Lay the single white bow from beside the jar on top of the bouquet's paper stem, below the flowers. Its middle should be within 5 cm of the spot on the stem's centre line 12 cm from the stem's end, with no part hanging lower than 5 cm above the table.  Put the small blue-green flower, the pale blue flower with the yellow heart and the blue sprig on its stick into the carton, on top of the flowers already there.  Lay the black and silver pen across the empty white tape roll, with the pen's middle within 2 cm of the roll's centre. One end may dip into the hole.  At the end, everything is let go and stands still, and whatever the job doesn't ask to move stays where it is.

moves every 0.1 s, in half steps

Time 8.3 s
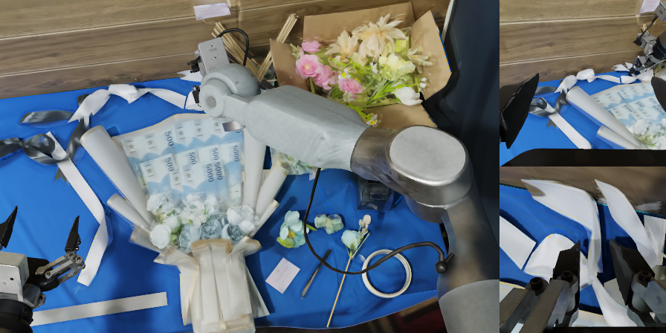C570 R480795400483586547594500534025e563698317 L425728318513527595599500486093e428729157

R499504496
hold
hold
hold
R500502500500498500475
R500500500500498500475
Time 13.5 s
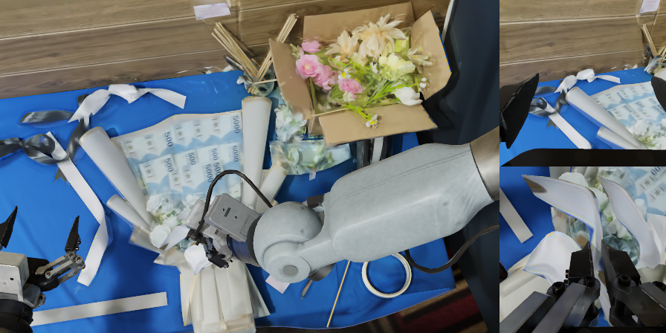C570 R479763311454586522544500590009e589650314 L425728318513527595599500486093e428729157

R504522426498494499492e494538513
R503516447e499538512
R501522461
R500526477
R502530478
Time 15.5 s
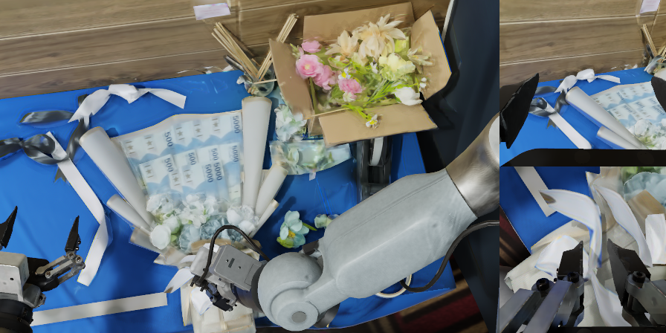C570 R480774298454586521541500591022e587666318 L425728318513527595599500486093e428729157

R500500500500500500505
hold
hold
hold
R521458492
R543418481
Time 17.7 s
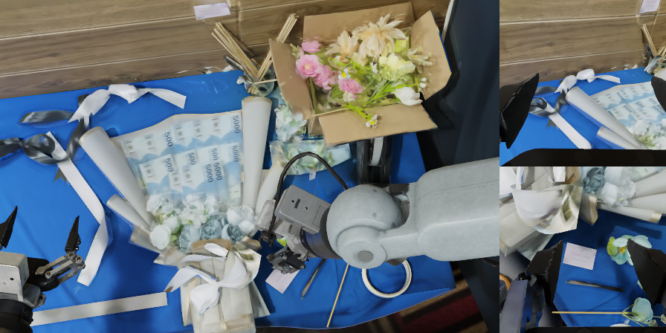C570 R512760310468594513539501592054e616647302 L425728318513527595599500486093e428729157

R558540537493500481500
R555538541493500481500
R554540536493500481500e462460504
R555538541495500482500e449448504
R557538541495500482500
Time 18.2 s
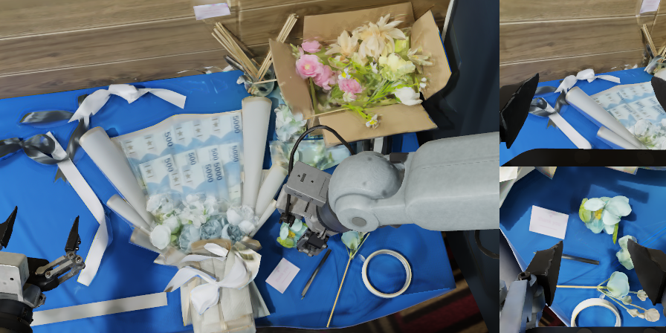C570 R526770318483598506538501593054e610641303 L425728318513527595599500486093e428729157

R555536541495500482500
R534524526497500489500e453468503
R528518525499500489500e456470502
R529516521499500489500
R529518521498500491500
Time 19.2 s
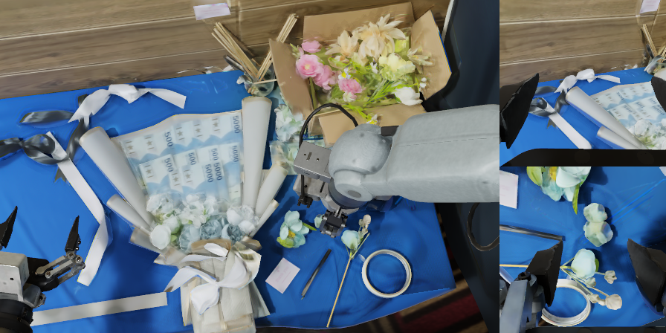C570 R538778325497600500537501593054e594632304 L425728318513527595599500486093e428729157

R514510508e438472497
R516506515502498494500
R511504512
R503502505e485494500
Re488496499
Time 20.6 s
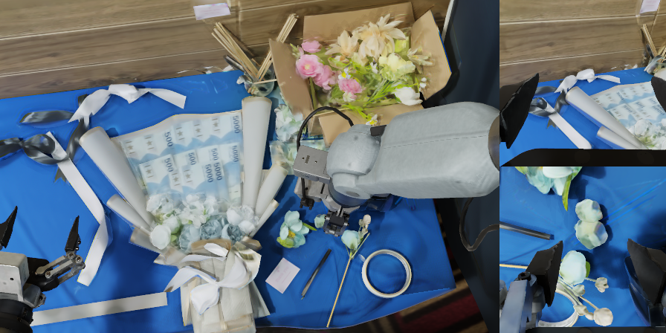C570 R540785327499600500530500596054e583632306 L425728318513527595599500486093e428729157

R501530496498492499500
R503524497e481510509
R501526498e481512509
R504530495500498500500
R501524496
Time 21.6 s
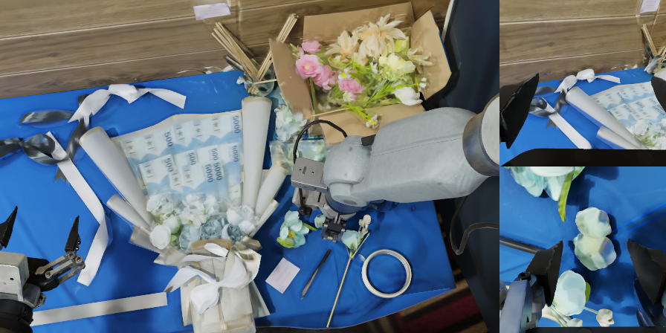C570 R540795327499600499526501597054e579639311 L425728318513527595599500486093e428729157

R503508497
R501504498
R501504498
R501504498
R501504498
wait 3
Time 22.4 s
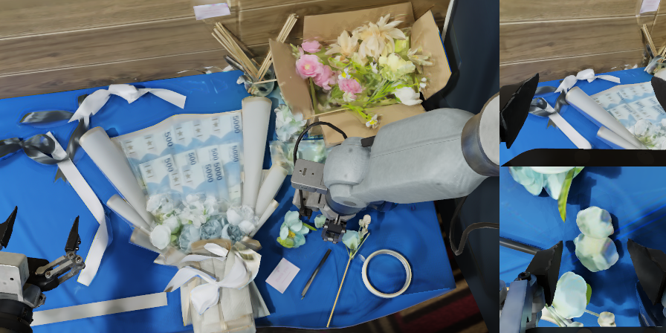C570 R540796326499600499526501597054e579639311 L425728318513527595599500486093e428729157

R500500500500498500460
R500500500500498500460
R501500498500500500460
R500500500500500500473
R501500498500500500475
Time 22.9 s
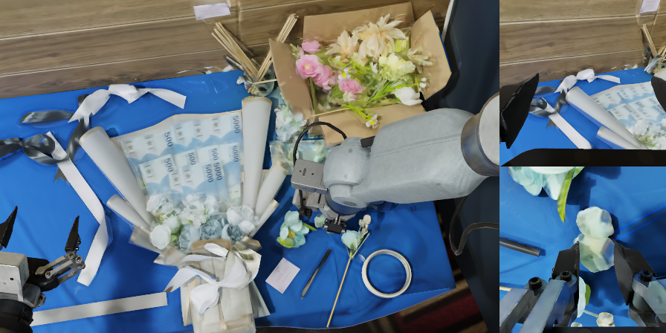C570 R540796327499600500526501597026e579638310 L425728318513527595599500486093e428729157

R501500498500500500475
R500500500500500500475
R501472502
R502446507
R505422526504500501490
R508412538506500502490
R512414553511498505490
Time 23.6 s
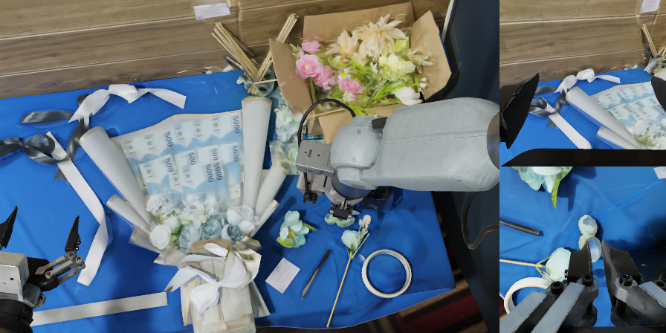C570 R541780332498600502525499597005e583629304 L425728318513527595599500486093e428729157

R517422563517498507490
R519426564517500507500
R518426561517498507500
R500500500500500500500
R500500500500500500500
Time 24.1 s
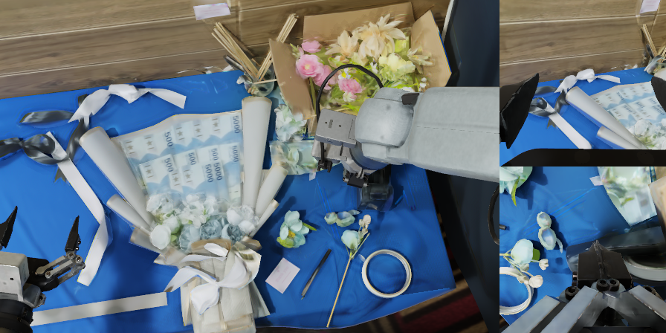C570 R544769342495599511524491597000e590621297 L425728318513527595599500486093e428729157

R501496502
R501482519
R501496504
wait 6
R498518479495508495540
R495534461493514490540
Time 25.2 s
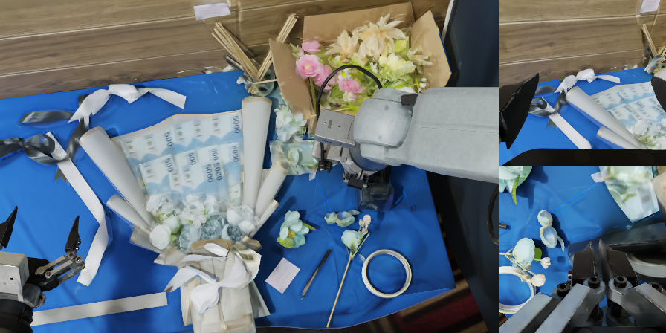C570 R544769341497599511528490596015e588621298 L425728318513527595599500486093e428729157

R491540452491510489533
R495526467493504494514e456500508
R497520474495504495500e457498504
R500518477496506493500
R501520475495506495500
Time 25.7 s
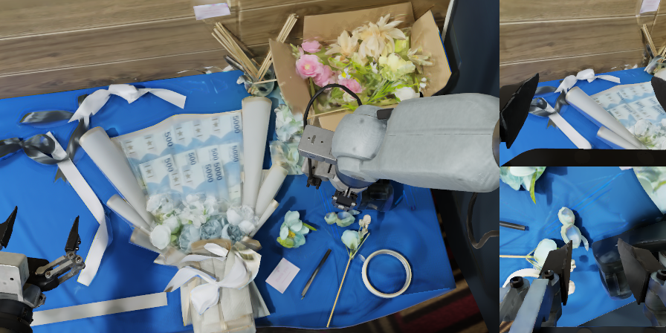C570 R543775335503600506534493594038e580623300 L425728318513527595599500486093e428729157

R498520477495504495500
R500516479495504495500
R497514482
R498512487499502498500
R497512482497504497500
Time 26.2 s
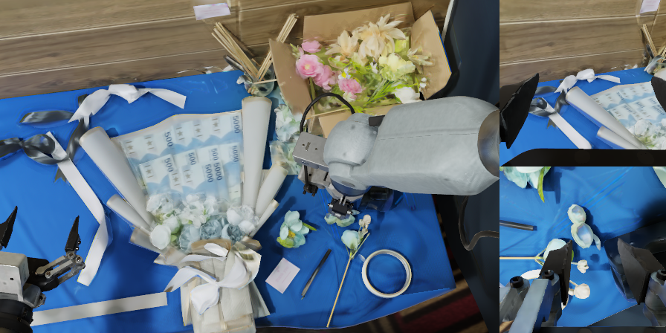C570 R543778331506600504537494593038e577624302 L425728318513527595599500486093e428729157

R497512480495504496500
R499510487
R499506496
hold
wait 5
R502526499
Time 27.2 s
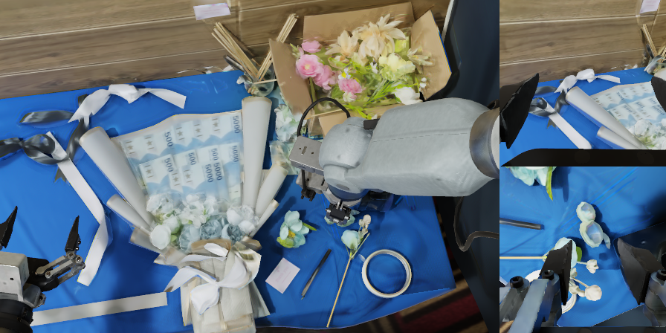C570 R543780329507600502538495592038e576626303 L425728318513527595599500486093e428729157

R504548499501498498500
R507552496
R504528499
R504522501e511522513
R503524503e513526514
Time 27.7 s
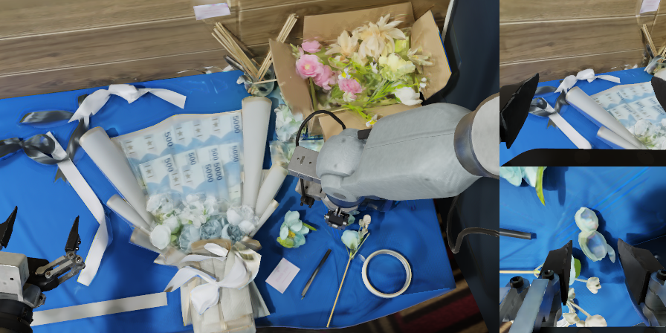C570 R544789329508600502537495593038e574633308 L425728318513527595599500486093e428729157

R503526497
R502520501
R501518502
R501516502
R502516501
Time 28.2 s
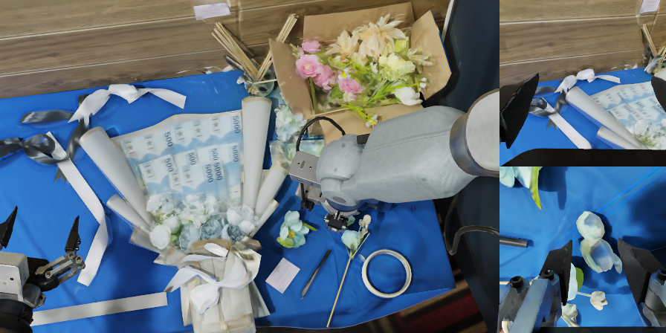C570 R544794329508600502537495593038e575637310 L425728318513527595599500486093e428729157

R504516501
R504512501
R501506502e509510505
Re510506503
hold
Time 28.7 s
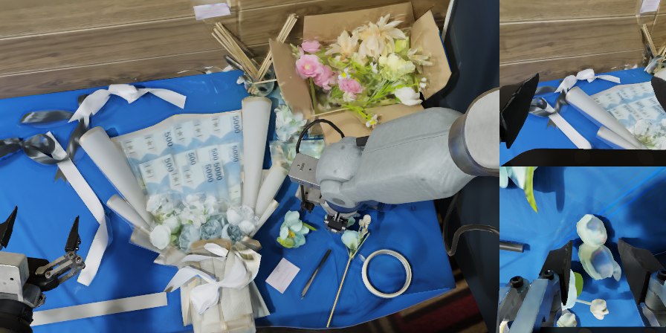C570 R544796329508600502537495593038e575639311 L425728318513527595599500486093e428729157

hold
hold
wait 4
R500500500500500500461
R500500500500500500461
R500500500500500500472
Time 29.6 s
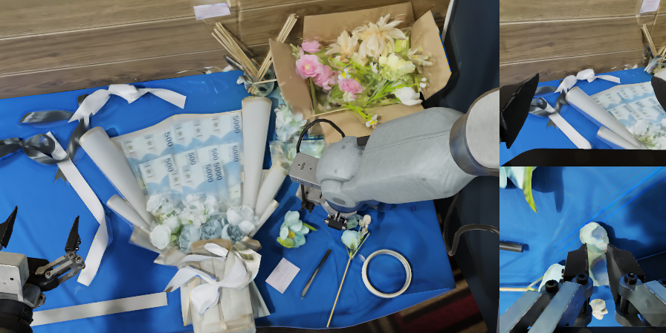C570 R544796329508600502537495593014e576639311 L425728318513527595599500486093e428729157

R500500500500500500487
R500500500500500500487
R500500500500500500487
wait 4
R495474505
R487448509
R490414522
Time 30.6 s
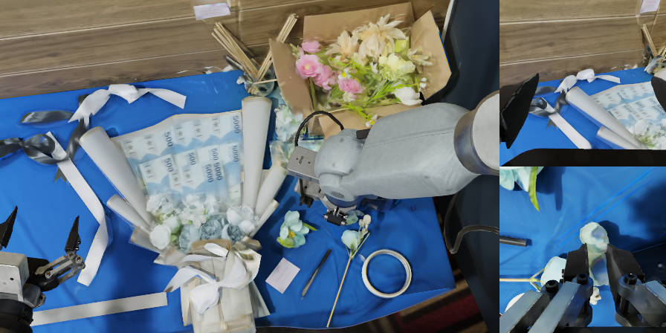C570 R543791330509600502538495593014e576636309 L425728318513527595599500486093e428729157

R499398527
R508402552507496504490
R514416568514492508490
R523426579516492511490e527450458
R524430584517492513490e522456459
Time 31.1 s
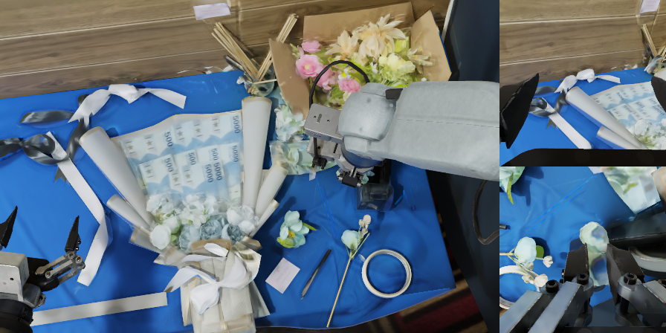C570 R546768345502599510532490594014e584621299 L425728318513527595599500486093e428729157

R524430590519490512490
R518430588518490511490
R514430589518492511490
R513430591519492512490
R509456555512494508490
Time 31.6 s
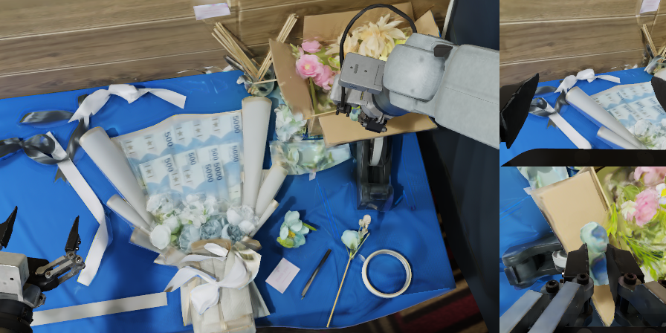C570 R550752366491596525525478594014e592617293 L425728318513527595599500486093e428729157

R505484518
hold
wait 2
R505508526499504502490
R511516555501508504490
R513516558503508505490
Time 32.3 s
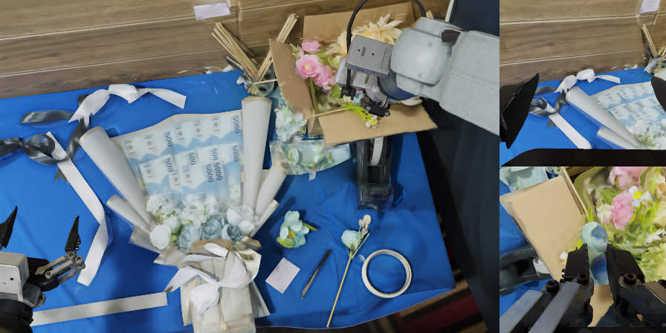C570 R551753374489596527528477593013e592619295 L425728318513527595599500486093e428729157

R513518558503508505490
R513520564502508507490
R511518555503508505490
R511516557503508505490
R509516557503508505490
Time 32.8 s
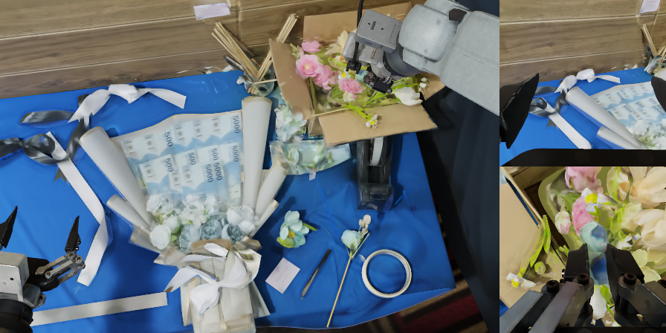C570 R554757387486595529535477591013e592627301 L425728318513527595599500486093e428729157

R509516555503508505490
R505510535
R503516520
R499522510
R500526508
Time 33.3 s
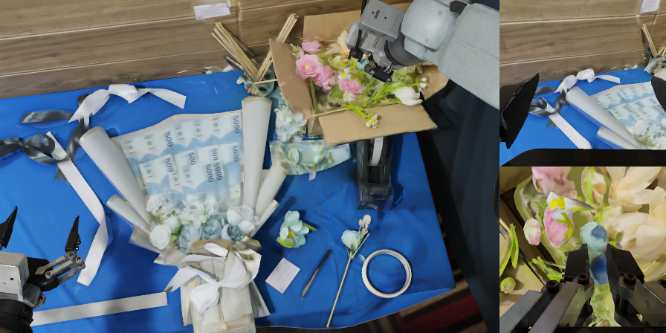C570 R555762394485594530538477590013e592633305 L425728318513527595599500486093e428729157

R500522508
R500518506
R498514508502502501490
R498514508e507516506
R498514506
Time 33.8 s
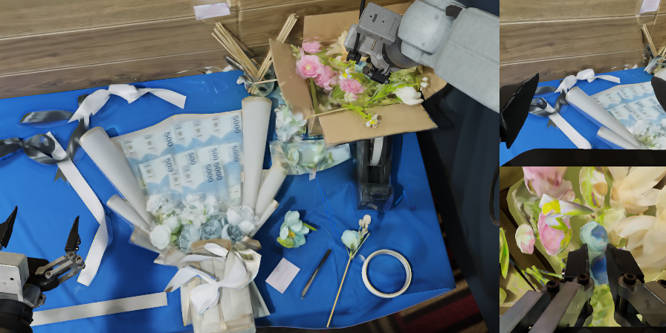C570 R555765395485594531538477589013e592636307 L425728318513527595599500486093e428729157

R501514504
R501510502
R501506502
R502504501
R502504501
R502504501
R502504501
R502504501
R502504501
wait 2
R502502501500500500522
R502502501500500500522
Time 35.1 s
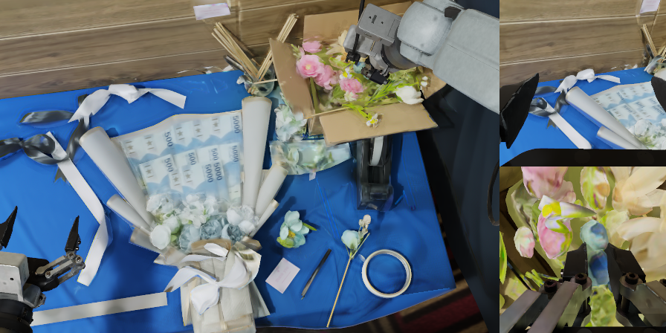C570 R555767396485594531539477589021e592637308 L425728318513527595599500486093e428729157

R502500501500500500518
R502498501500500500507
hold
hold
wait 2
R505466489
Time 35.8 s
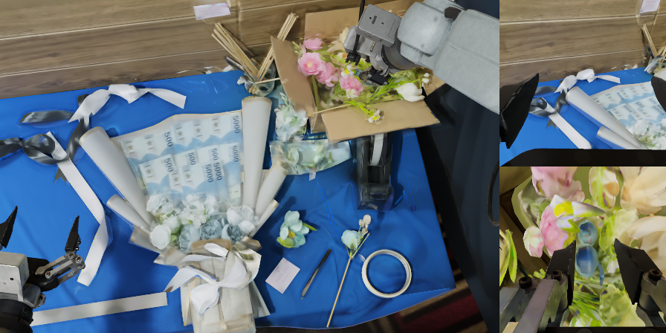C570 R556766395485594531539477589032e593636307 L425728318513527595599500486093e428729157

R510432480
R486414454
R462420429
R450424413
R450424415
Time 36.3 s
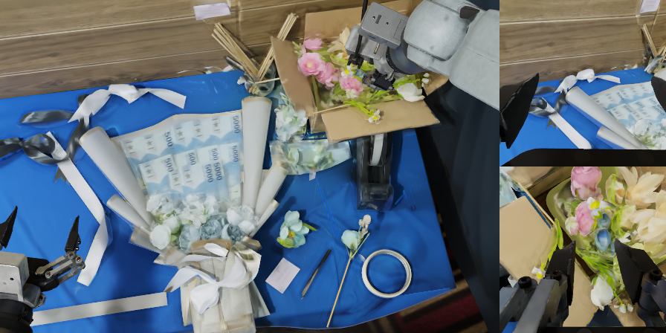C570 R552747382486594531539476589033e596622296 L425728318513527595599500486093e428729157

R467454449
R483486479
R496502491
R496502493
R497500497
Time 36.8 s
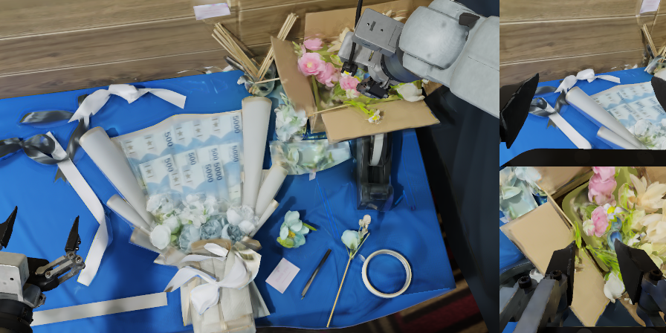C570 R549743378485594531539477589033e596618292 L425728318513527595599500486093e428729157

hold
hold
R478512483496500499500e486500504
R428548433488500499500e453502518
R376598360474496495500e413510533
R366634291465492486500e388520543
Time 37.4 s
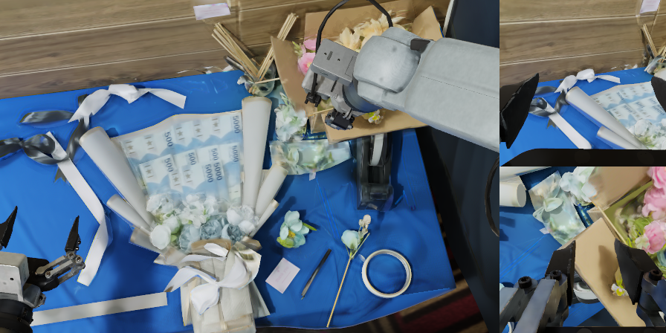C570 R533755360488597521540486591033e586618295 L425728318513527595599500486093e428729157

R394634260462492481500e383528539
R435610271464490479500e398528529
R472570342476492483500e432524518
R491530431490496491500e471512508
R498508485
